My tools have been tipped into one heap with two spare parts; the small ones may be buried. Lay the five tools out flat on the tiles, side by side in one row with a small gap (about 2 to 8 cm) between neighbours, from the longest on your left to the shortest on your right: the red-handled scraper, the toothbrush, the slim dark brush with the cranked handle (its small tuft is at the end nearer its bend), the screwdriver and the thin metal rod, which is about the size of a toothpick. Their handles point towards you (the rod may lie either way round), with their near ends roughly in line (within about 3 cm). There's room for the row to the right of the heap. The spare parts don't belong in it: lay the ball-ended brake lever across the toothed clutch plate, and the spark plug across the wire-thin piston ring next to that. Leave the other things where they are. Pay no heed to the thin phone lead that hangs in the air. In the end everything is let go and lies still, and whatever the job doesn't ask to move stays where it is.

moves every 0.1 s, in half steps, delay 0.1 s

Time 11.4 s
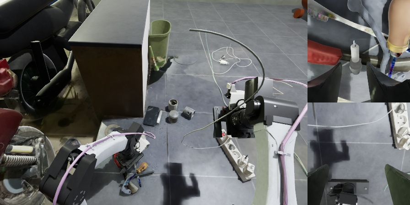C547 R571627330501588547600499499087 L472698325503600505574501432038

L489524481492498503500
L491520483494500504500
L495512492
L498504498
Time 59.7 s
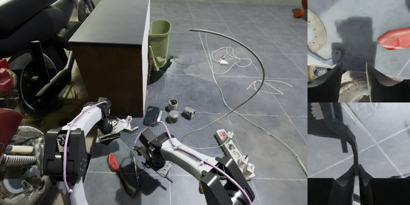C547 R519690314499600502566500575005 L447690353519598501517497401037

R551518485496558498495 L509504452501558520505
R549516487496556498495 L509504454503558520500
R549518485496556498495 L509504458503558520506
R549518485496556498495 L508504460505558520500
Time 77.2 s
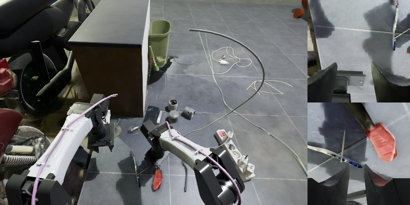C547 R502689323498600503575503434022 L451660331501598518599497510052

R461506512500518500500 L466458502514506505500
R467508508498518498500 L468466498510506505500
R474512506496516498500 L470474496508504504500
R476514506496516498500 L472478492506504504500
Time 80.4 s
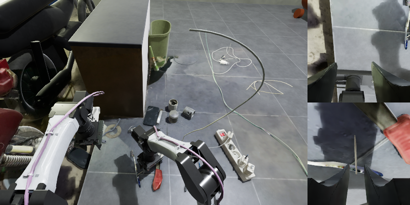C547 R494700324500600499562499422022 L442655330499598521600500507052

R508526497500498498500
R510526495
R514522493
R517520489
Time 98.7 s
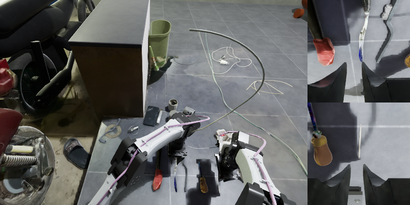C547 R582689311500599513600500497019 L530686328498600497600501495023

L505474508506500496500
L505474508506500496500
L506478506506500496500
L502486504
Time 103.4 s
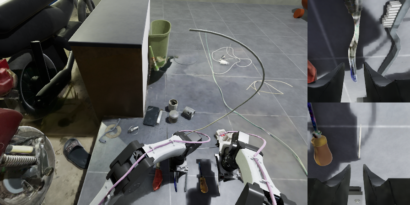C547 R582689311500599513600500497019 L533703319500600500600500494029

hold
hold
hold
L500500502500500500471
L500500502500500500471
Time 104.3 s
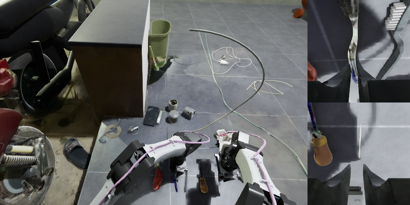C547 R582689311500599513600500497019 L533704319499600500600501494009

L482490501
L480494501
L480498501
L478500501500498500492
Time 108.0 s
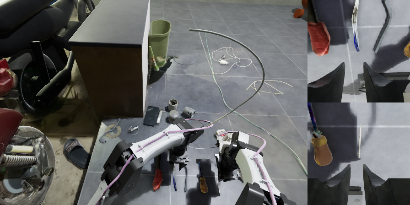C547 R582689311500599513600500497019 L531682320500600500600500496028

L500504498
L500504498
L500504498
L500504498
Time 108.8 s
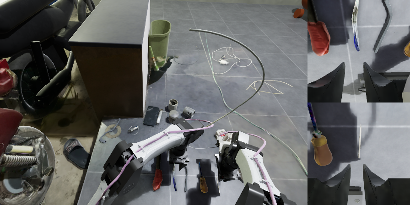C547 R582689311500599513600500497019 L531682320500600500600500496028

hold
hold
hold
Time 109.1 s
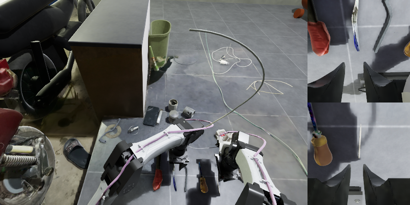C547 R582689311500599513600500497019 L531682320500600500600500496028

hold
hold
hold
hold
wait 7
done
